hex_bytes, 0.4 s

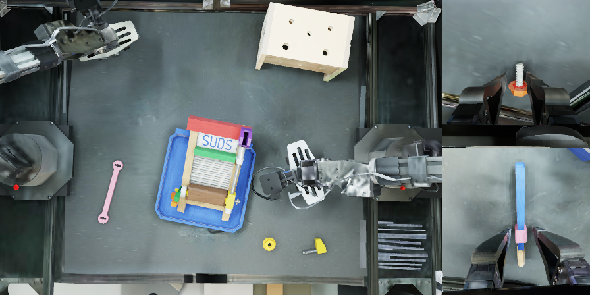R 219 840 -18, -2 100 0, -30 0 95, 32. L -270 836 313, -13 94 30, -92 0 -39, 26. Camera 859, 2 100 5, 100 -2 0

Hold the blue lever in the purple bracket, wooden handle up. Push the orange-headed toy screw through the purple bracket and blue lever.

8047F98068008008007A98077FF8078008008008E6
